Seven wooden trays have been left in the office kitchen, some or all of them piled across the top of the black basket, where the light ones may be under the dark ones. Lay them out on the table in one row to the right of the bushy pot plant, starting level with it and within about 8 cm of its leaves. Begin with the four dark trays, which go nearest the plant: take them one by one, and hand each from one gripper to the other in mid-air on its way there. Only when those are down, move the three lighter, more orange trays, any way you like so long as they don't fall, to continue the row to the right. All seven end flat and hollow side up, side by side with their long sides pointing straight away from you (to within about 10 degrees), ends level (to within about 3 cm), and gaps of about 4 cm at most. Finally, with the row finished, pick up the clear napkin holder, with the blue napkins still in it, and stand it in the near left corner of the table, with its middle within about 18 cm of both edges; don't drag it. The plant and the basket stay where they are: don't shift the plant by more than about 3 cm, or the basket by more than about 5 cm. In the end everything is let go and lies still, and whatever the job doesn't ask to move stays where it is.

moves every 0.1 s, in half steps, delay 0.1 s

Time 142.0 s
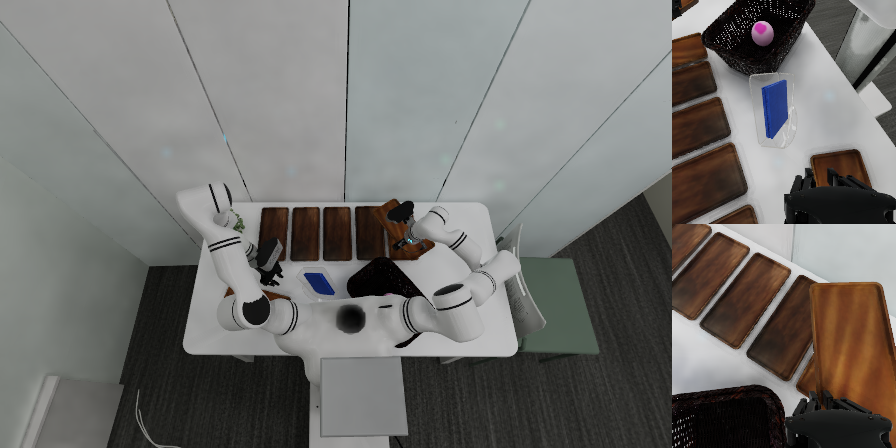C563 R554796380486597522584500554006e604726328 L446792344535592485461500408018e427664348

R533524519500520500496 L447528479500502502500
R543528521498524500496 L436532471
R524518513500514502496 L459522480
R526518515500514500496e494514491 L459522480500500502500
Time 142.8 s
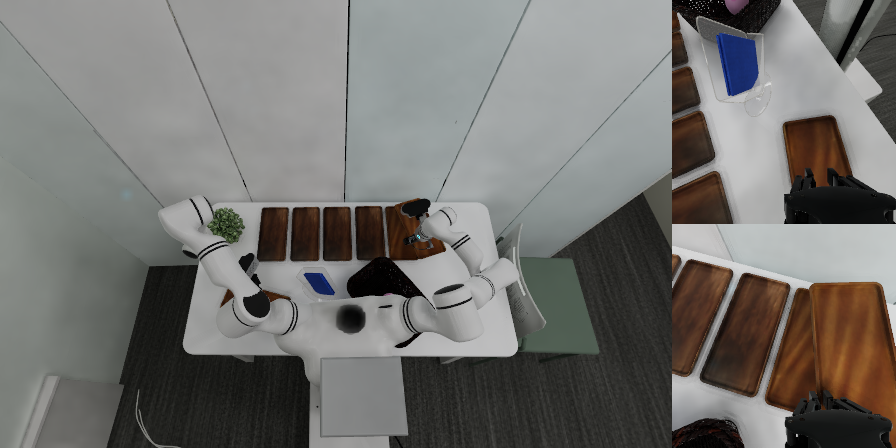C563 R568805388492597525595500530006e603730325 L425802336533593485459500409018e414675346

R533524519500520500496 L450528476
R542528523500524500496 L436532471499500504500
R524518515500514500496 L460522478
R520516512500512500496 L469520480
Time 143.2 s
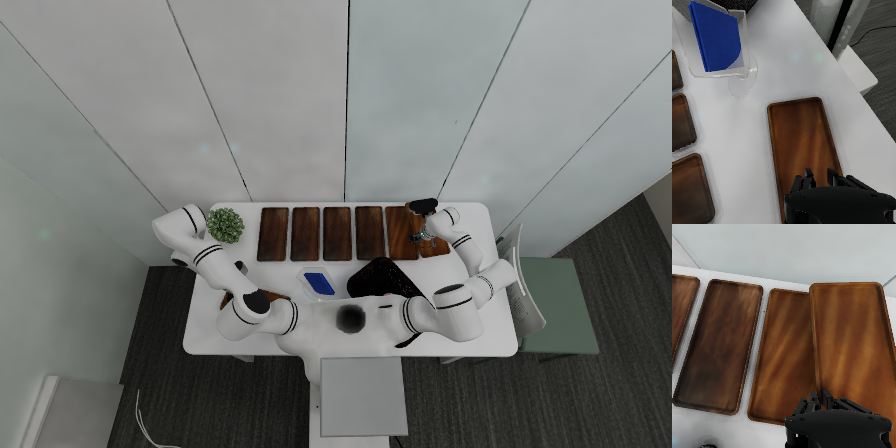C563 R574810392496597526599500517006e602731324 L415808332531594486458500409018e408680343

R522518514500514502496 L465524481500502500500
R526518515500514500496 L462524478
R518514514500510500496 L473520480
R512510511500508500496 L480514486
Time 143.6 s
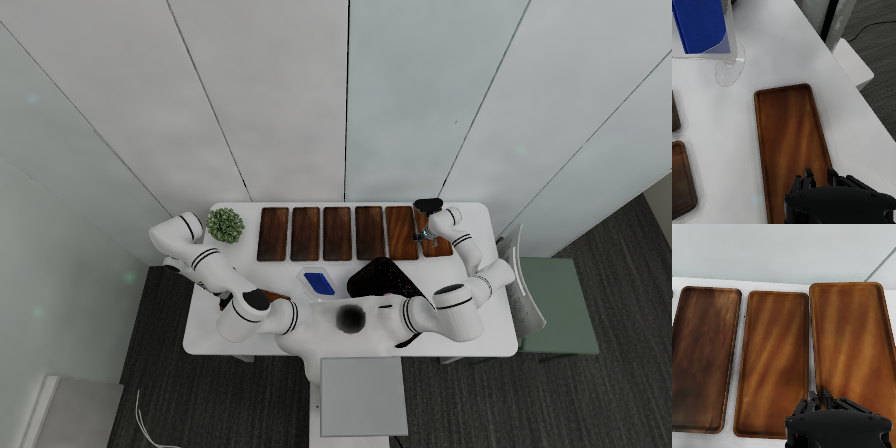C563 R579813394498597525600500508006e601732325 L408812330531594486458500409018e405685341

R509510508 L486514487
R505512505500504500496 L489514492
R505510505 L491514492
R503508505500502500496 L493512493
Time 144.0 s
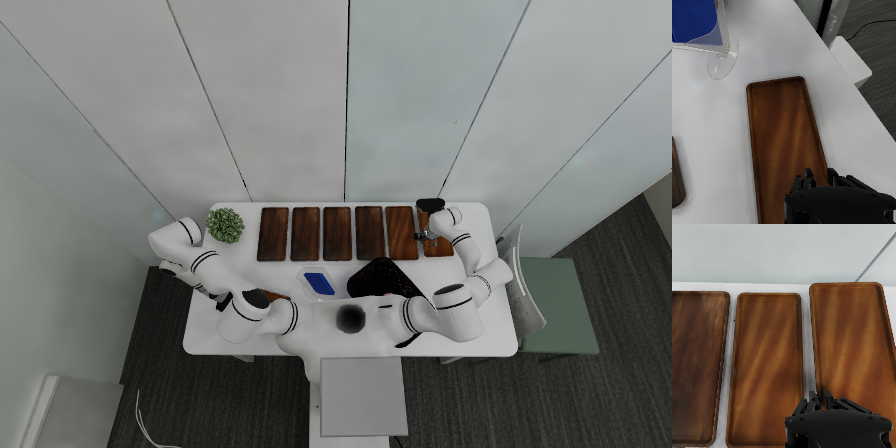C563 R581816395499597525600500504006e600732326 L405814328531594486458500409018e403689339

R503508505502502500496e491510496 L495510493500502500500
R504508503502504500496e491510496 L495510495
R504512499 L493510496
R504508501 L495508495
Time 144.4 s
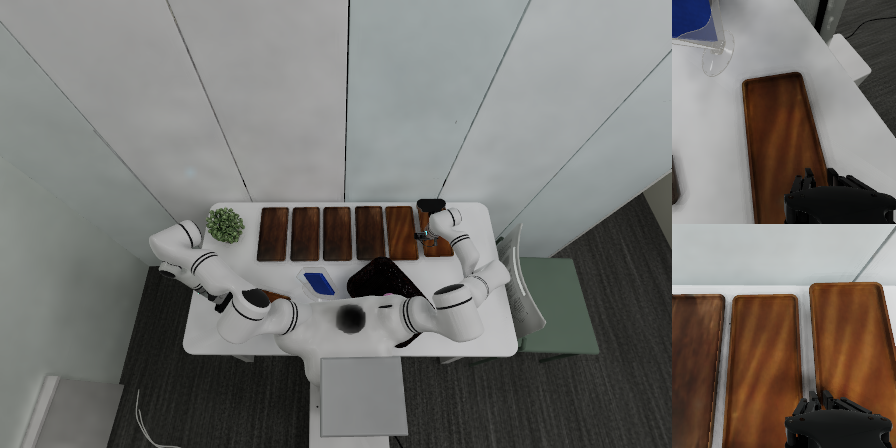C563 R582817396500596526600500501006e598734325 L403816327531594486457500410018e403691339

R502504500 L499504496
hold
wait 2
R500510498 L505506495500494500500
R498518498 L508510489500488500500
